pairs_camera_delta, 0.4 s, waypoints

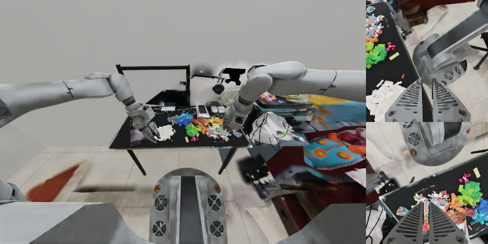R 263 44 621, 3 56 83, -93 -29 23, 12. L -155 100 601, 39 79 47, -42 61 -67, 25. Base. Camera 597, -1 -75 -67

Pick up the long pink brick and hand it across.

R: position x=-1 y=-2 z=-5 rotation rx=-3.1 ry=-4.4 rz=-8.1 grip=+2 | L: position x=+0 y=+5 z=-1 rotation rx=-0.5 ry=+0.0 rz=+0.1 grip=-1 | base forward=+0 left=+0 turn_left=+0.0
